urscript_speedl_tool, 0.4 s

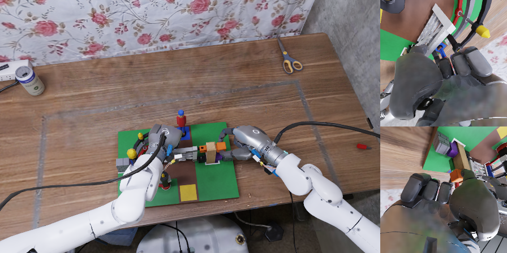R 104 915 388, -53 85 1, 5 4 -100, 24, tips -67 -148 224, -64 -182 227, -24 -140 128, -9 -151 127, 10 -155 115. L -44 919 375, -1 100 0, -11 0 99, 11, tips -62 162 204, -62 182 206, -31 151 116, -11 156 108, 6 158 101. Camera 1037, 0 89 45, 100 0 0

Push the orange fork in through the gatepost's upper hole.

speedl(in_tool([-0.002, 0.000, -0.001, -0.04, 0.03, 0.01]), a=5) # right
rq_move(205) # right
set_thumb([0.000, 0.000, 0.000]) # right
set_index([0.000, 0.000, 0.000]) # right
set_middle([0.000, 0.000, 0.000]) # right
set_ring([0.000, 0.000, 0.000]) # right
set_little([0.000, 0.000, 0.000]) # right
speedl(in_tool([0.000, 0.000, 0.000, 0.00, 0.00, 0.00]), a=5) # left
rq_move(255) # left
set_thumb([0.000, 0.000, 0.000]) # left
set_index([0.000, 0.000, 0.000]) # left
set_middle([0.000, 0.000, 0.000]) # left
set_ring([0.000, 0.000, 0.000]) # left
set_little([0.000, 0.000, 0.000]) # left
